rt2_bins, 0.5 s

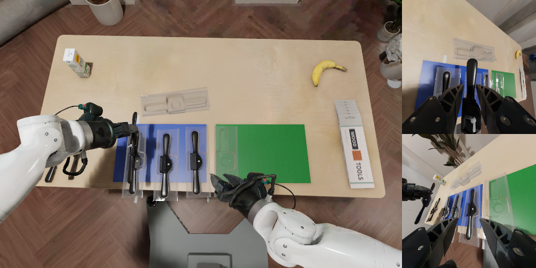R 388 -6 119, 56 59 -58, 17 -77 -62, 43. L 504 261 147, 38 -48 -79, 8 -84 54, 24. Camera 293 32 854, 29 3 -96, 7 -100 -1

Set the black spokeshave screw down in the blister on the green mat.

0 132 144 143 185 145 145 120 129 79 146 68 123 127 255
